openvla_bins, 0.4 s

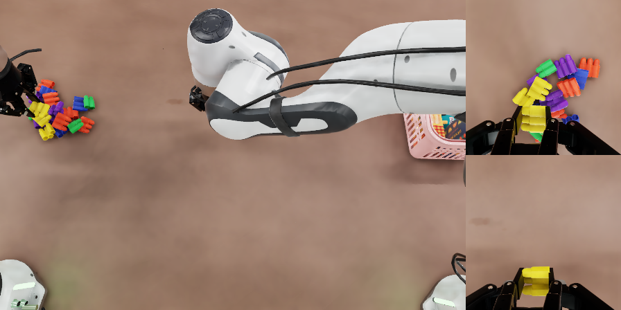R -32 -107 902, 0 28 96, 100 0 0, 36. L -510 -123 906, 0 38 92, 22 -90 37, 36. Camera 892, 0 -38 -93

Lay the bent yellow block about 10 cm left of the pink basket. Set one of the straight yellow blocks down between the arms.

162 101 142 128 128 128 0 172 131 130 125 140 149 1
